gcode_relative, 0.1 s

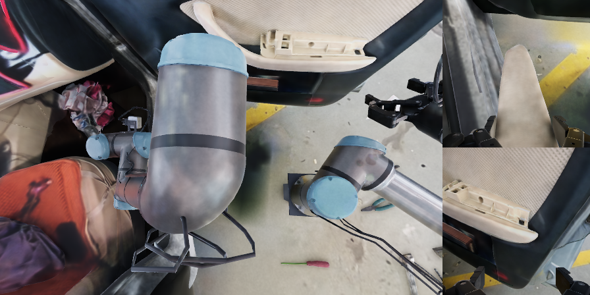R 251 -294 755, 73 22 -64, 33 -94 5, 87. L 229 428 463, 35 -11 -93, -13 -99 6, 72. Camera 24 6 1220, 20 18 -96, 3 -98 -18

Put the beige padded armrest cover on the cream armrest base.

T2 G91 G1 X7.5 Y-9.9 Z7.8 A1.6 B0.5 C-5.4 S50.4
